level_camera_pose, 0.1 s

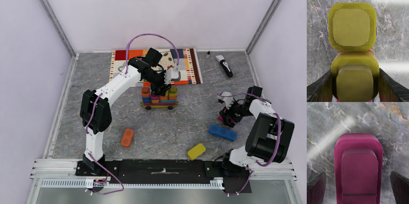R 362 924 416, -37 87 32, 65 0 76, 67. L 30 802 516, 65 76 2, 0 2 -100, 42. Camera 951, -3 87 49, 100 3 0
R590731354463587532565500576067 L507701379565576502500502400042

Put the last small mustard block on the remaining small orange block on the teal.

L507702379564577501500501400024
